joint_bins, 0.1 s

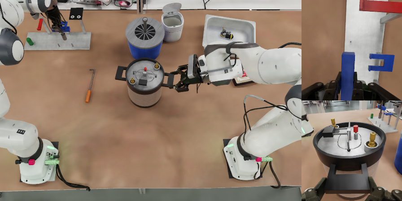R joints 41 -11 -3 -157 111 142 -141, 321 -153 190, 14 84 -53, 99 -16 0, 77. L joints -10 28 4 -95 -3 124 -98, 674 459 174, 2 -1 -100, 100 7 2, 23. Camera -288 -23 1250, 42 -2 -91, -2 -100 2

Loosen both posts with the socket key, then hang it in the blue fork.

128 128 128 128 128 128 128 109 129 134 128 133 127 130 129 0
